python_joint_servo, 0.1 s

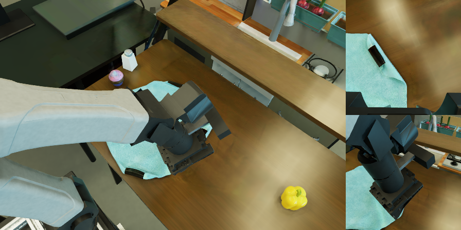R joints -7 77 37 -26 4 11, 242 -36 48, 39 -13 -91, -32 -95 0, 43. Camera 68 -212 619, 37 41 -83, 74 -67 0
arm.servo_j([-0.126, 1.349, 0.641, -0.454, 0.076, 0.185])
arm.gripper.move(0.043)

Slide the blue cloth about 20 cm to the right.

arm.servo_j([-0.134, 1.414, 0.617, -0.401, 0.070, 0.180])
